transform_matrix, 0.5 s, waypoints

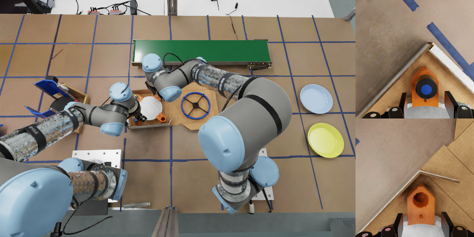R 406 60 49, 0 -1 -100, -64 -77 1, 52. L 285 165 48, -1 0 -100, 65 76 -1, 53. Camera -30 -29 987, 31 -1 -95, -1 -100 1
right matrix: 0.765 -0.644 -0.001 0.406 -0.644 -0.765 -0.009 0.060 0.005 0.007 -1.000 0.049; gripper: 0.052
left matrix: -0.760 0.650 -0.006 0.285 0.650 0.760 -0.003 0.165 0.002 -0.006 -1.000 0.048; gripper: 0.053

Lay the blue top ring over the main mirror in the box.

right matrix: 0.897 -0.442 0.000 0.396 -0.442 -0.897 -0.004 0.005 0.001 0.003 -1.000 0.098
left matrix: -0.819 0.574 -0.001 0.295 0.574 0.817 -0.052 0.215 -0.029 -0.043 -0.999 0.112; gripper: 0.052
